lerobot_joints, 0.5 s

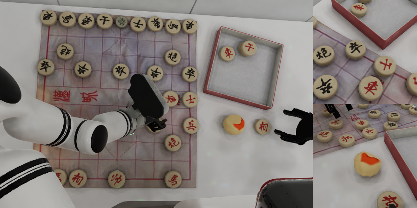R joints -9 77 -115 -78 -61 -49 75, 243 -248 51, 36 64 -68, 88 -48 1, 57. L joints -63 -71 18 -106 44 22 50, 273 114 55, 25 -43 -87, -87 -50 0, 57. Camera 153 209 870, 17 -11 -98, -1 -99 11
{"right_j1.pos": -9.0, "right_j2.pos": 77.3, "right_j3.pos": -114.7, "right_j4.pos": -77.7, "right_j5.pos": -60.8, "right_j6.pos": -49.3, "right_j7.pos": 75.2, "right_grip.pos": 92, "left_j1.pos": -62.9, "left_j2.pos": -70.6, "left_j3.pos": 18.5, "left_j4.pos": -105.8, "left_j5.pos": 43.7, "left_j6.pos": 21.6, "left_j7.pos": 50.3, "left_grip.pos": 92}

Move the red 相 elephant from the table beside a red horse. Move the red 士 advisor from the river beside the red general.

{"right_j1.pos": -7.3, "right_j2.pos": 83.6, "right_j3.pos": -110.9, "right_j4.pos": -60.4, "right_j5.pos": -54.4, "right_j6.pos": -63.4, "right_j7.pos": 58.3, "right_grip.pos": 93, "left_j1.pos": -77.7, "left_j2.pos": -80.4, "left_j3.pos": 22.7, "left_j4.pos": -103.5, "left_j5.pos": 26.9, "left_j6.pos": 23.6, "left_j7.pos": 49.8, "left_grip.pos": 93}
